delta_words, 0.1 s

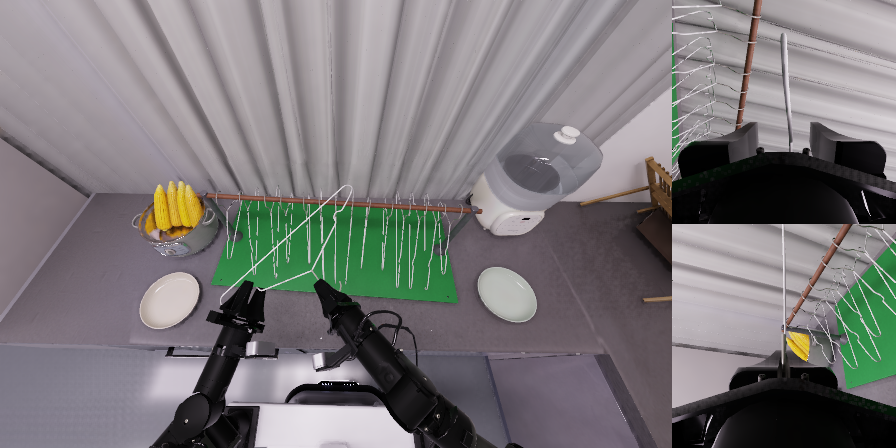R -30 455 139, -61 18 77, 30 96 1, 2. L -185 512 149, 26 -8 96, -26 -97 -1, 46. Camera 865, 0 85 53, 100 0 0

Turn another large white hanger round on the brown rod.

R right 0 tipaway 0 close 2 L left 3 up 7 tipnear 1 tipright 3 close 46
